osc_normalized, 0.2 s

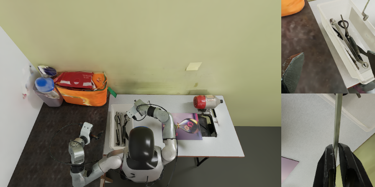R 351 27 150, 27 7 -96, 74 62 25, 6. L 161 280 255, 73 -33 -60, -37 -93 5, 82. Camera -152 21 1124, 56 -1 -83, 0 -100 1

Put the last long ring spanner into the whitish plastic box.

[-0.253, 0.337, -0.052, -0.094, 0.006, 0.531, 1.00, 0.000, 0.000, 0.000, 0.000, 0.000, 0.000, -1.00]
